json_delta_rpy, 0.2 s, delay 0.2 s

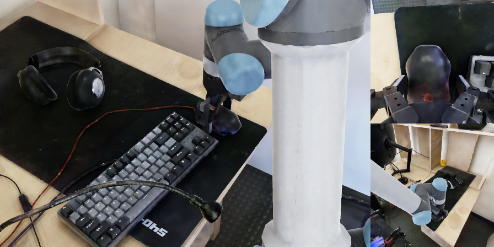R 430 -288 22, 0 0 -100, 10 100 0, 78. Camera 88 448 852, 35 -60 -72, -86 -50 0

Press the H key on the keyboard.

{"arm": {"position": {"x": 0.0, "y": 0.1, "z": 12.1}}}
